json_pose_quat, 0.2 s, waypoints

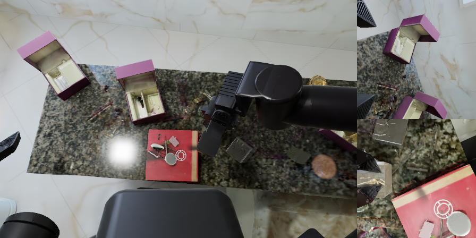R 333 -111 48, -1 1 -100, 38 93 0, 19. L 271 432 184, 75 -33 -58, -41 -91 -2, 103. Camera 143 -13 742, 29 2 -96, 7 -100 0
{"right": {"position": [0.333, -0.111, 0.048], "rotation": [0.003, -0.191, -0.981, -0.002], "gripper": 0.019}, "left": {"position": [0.271, 0.432, 0.184], "rotation": [0.089, 0.867, -0.190, 0.451], "gripper": 0.103}}

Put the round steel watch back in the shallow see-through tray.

{"right": {"rotation": [0.003, -0.191, -0.982, -0.002]}}
